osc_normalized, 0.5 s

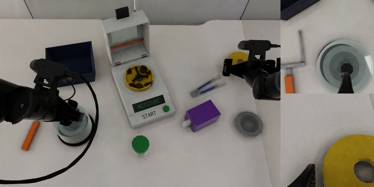R 502 -313 24, 78 -3 -63, -3 -100 0, 99. L 266 188 158, 37 -15 -92, -32 -95 3, 47. Camera 3 7 713, 49 1 -87, 1 -100 0

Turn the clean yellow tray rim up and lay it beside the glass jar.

[0.016, 0.001, -0.033, 0.000, 0.000, 0.000, -1.00, -0.114, -0.148, 0.256, -0.335, -0.457, -0.042, -0.08]
